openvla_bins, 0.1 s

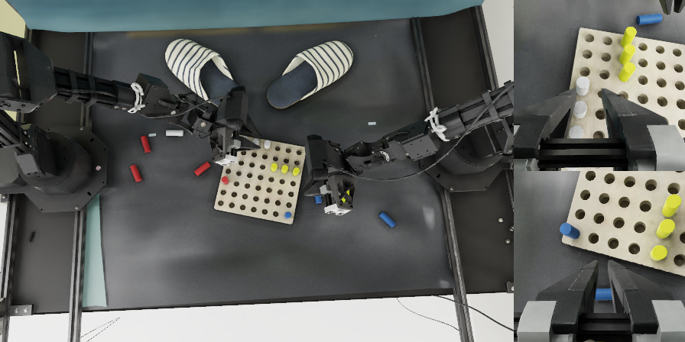R 113 42 816, -58 38 72, -8 -90 42, 8. L -1 -69 843, 77 26 58, -9 95 -30, 23. Camera 875, 0 -22 -98

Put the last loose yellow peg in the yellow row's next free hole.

136 130 128 130 139 107 51 122 130 128 130 127 130 77
